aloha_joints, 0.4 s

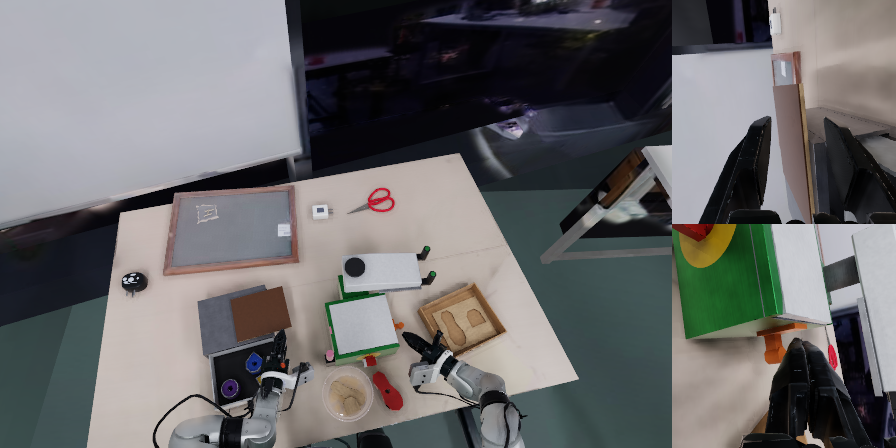R joints -51 -71 91 31 0 -53 -25, 323 -180 85, 64 70 -30, 48 -6 88, 0. L joints -32 54 -77 -44 28 82 10, 310 126 90, 96 -7 -28, -28 2 -96, 35. Camera 73 -4 1067, 50 1 -87, 3 -100 1
[-0.554, 0.942, -1.352, -0.771, 0.488, 1.435, 0.173, 0.42, -0.893, -1.242, 1.591, 0.547, 0.001, -0.917, -0.440, 0.00]

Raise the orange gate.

[-0.553, 0.942, -1.352, -0.771, 0.488, 1.435, 0.173, 0.42, -0.820, -1.177, 1.662, 0.668, 0.450, -1.000, -0.159, 0.00]
